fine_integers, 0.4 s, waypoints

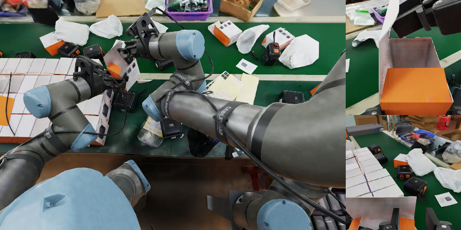R 555 205 271, 45 77 -45, 86 -50 0, 37. L 486 234 196, 71 -41 -56, -51 -86 -2, 62. Camera 76 8 752, 40 2 -92, 2 -100 -2
55505,20512,27075,-19965,-11449,-12270,3687,48647,23429,19610,24955,-6933,13227,6240

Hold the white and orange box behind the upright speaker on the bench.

56473,22033,29075,-21606,-12379,-10435,3716,48599,23360,19700,24953,-6927,13257,2252
